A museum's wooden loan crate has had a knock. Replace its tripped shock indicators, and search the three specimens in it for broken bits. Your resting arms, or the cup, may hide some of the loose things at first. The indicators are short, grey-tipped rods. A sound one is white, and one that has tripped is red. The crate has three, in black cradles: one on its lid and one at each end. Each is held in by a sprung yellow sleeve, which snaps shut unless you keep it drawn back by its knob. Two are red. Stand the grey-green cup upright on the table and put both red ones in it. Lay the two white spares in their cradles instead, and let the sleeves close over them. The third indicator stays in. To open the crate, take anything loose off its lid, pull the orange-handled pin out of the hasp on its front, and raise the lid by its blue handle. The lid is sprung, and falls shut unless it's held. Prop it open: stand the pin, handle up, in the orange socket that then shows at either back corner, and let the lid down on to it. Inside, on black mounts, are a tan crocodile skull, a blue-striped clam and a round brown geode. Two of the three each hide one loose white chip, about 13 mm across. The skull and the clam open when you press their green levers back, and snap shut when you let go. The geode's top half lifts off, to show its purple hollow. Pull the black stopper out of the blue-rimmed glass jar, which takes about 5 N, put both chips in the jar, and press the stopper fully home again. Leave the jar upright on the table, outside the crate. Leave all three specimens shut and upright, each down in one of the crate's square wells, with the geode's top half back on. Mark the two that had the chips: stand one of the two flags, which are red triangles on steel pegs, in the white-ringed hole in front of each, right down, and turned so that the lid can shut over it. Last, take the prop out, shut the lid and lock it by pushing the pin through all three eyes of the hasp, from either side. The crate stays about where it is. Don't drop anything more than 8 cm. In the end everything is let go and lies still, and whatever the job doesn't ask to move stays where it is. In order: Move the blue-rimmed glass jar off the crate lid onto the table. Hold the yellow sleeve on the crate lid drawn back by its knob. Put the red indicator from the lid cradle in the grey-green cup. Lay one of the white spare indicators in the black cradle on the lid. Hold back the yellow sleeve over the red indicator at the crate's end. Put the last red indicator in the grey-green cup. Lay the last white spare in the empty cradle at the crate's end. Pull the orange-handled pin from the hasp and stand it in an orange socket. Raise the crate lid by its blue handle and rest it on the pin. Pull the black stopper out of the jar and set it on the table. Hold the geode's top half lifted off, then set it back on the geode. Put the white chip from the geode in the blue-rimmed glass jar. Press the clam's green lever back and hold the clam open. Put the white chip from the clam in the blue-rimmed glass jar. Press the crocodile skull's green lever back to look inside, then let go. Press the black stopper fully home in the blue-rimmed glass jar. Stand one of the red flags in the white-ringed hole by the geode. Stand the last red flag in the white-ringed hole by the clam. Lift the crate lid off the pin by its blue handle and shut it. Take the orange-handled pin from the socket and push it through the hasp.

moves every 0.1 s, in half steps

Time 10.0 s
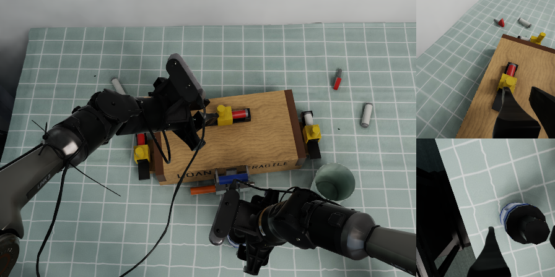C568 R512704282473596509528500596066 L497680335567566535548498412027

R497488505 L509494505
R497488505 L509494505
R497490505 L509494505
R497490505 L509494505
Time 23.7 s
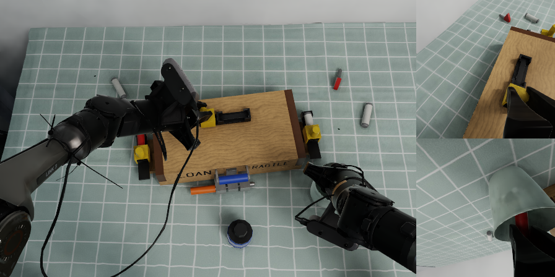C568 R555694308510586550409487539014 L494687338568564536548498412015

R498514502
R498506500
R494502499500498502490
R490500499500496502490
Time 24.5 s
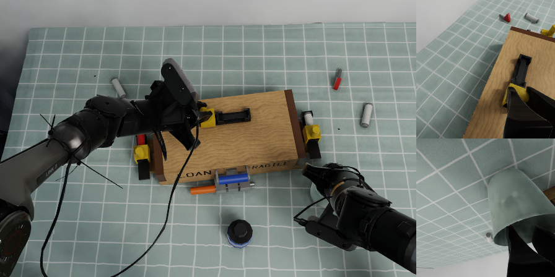C568 R555695308509586550409487539022 L494687338568564536548498412015

R494500499
R494500501
R494500501
R494500499
R496474501
R496446501
R501422506501510508506
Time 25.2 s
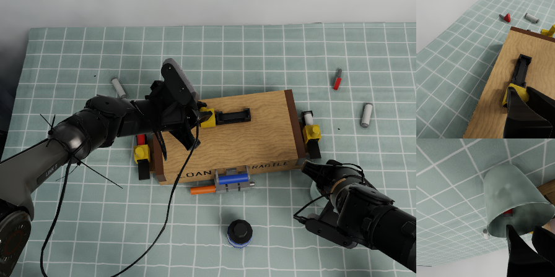C568 R554691309508586551409486538023 L494687338568564536548498412015

R509414505498524514506
R506440513496548531500
R503468520496566543500
R502488528497580553500
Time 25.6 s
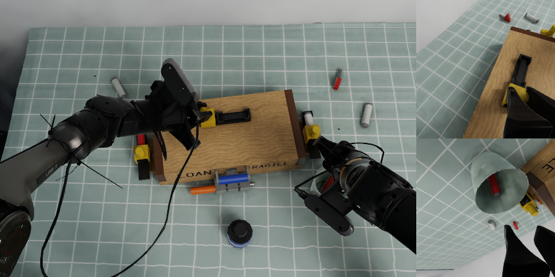C568 R556682311508588548425474561027 L494687338568564536548498412015

R500498532496584555500
R499496538498586557500
R498494543500586557500
R500492546502586556500
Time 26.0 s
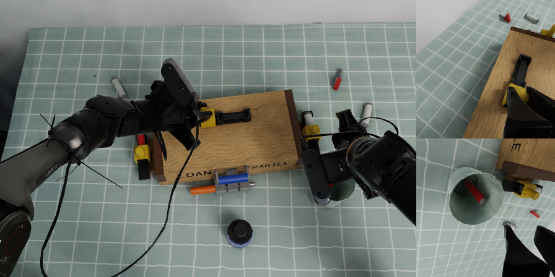C568 R557683317505590543472460587027 L494687338568564536548498412015

R505492550502586556500
R509496551502588554500
R511498553502588554500
R515502552501588552500
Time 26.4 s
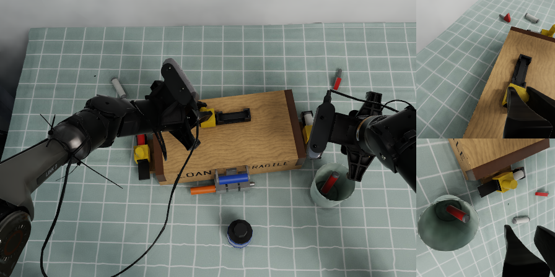C568 R560684324502591540528461588027 L494687338568564536548498412015

R519504552501590552500
R525510549499590551500
R529514548499590551500
R533518546499590549500
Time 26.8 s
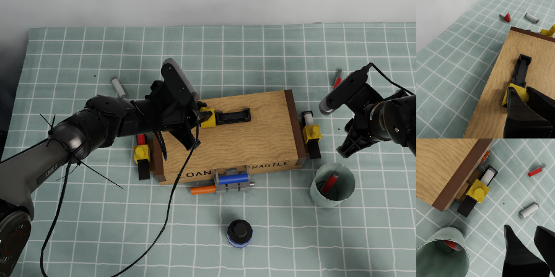C568 R565687330499593538575476561027 L494687338568564536548498412015

R537518545498590547500
R543518547500592546500
R547516548500592546500
R551516547502592546500
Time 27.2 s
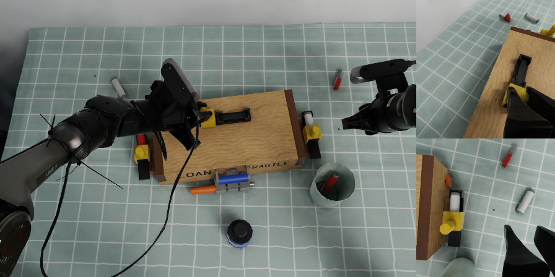C568 R572692336496593536599498515027 L494687338568564536548498412015

R555516545502594544500
R550524543503582538500
R544532542504572532500
R521534531505542520500
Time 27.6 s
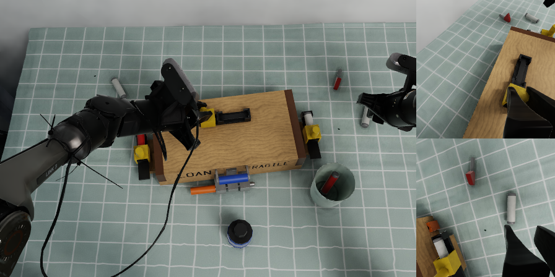C568 R580698341495593536594516471027 L494687338568564536548498412015

R499532522504520512500
R494518513503506506500
R495508507
R497496506
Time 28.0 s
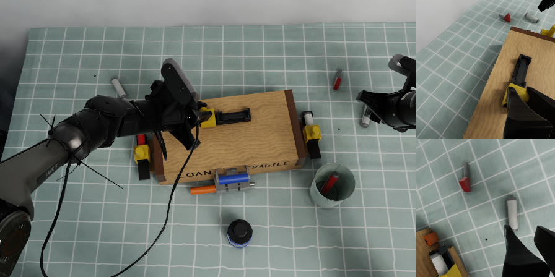C568 R580702342494593536592519466027 L494687338568564536548498412015

R497492508
R497492508
R497492508
R497492508
R497492508
R497494508
R499494506
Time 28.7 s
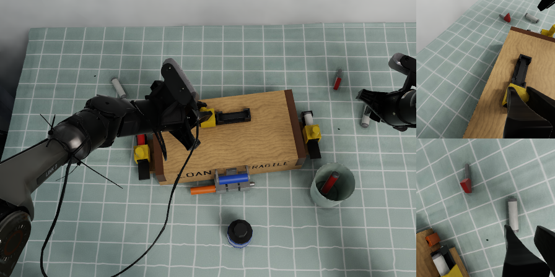C568 R580702343494593536592520466027 L494687338568564536548498412015

R499496504
R499496504
R501496504
R501498504
R500498502
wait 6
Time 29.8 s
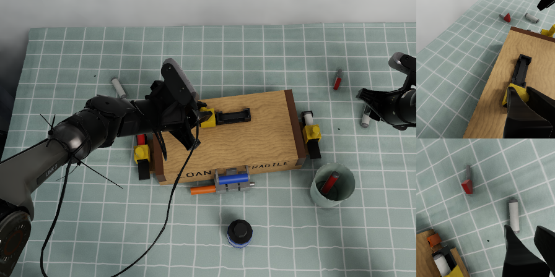C568 R580701343494593537592520466027 L494687338568564536548498412015

hold
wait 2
R499516506502498500500
R498532512502496498500
R498544514
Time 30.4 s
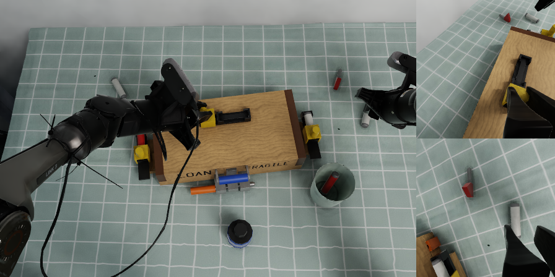C568 R580703345494592539592520467027 L494687338568564536548498412015

R496548513500496500500
R495542509
R495538507
R497530505
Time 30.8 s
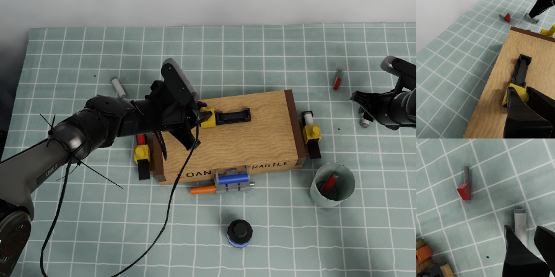C568 R580709347493592540593521468027 L494687338568564536548498412015

R496524503
R496516499
R497512496
R497508496
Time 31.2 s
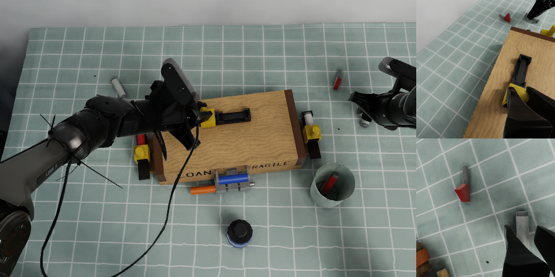C568 R579711348493592540593521469027 L494687338568564536548498412015

R495506495496498501500
R497506494496498501473
R497506494496498501473
R497506494496498501487
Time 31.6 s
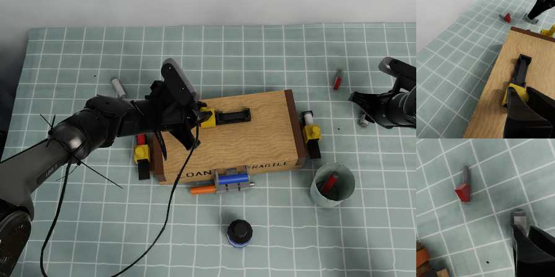C568 R579711348493591540593521469012 L494687338568564536548498412015

R497508494496498501489
R497508494496498501489
R497506494496500501489
R497506494
R497506494
R495484495
R497462494496498499490
R467438496499472492490
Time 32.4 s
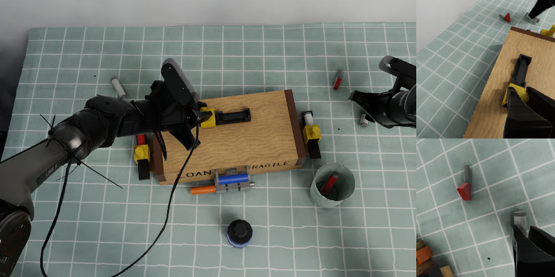C568 R579708347493592538593520469012 L494687338568564536548498412015

R437420501506448485490
R409418497509424481490
R394420491513412476490
R390426481515408476490
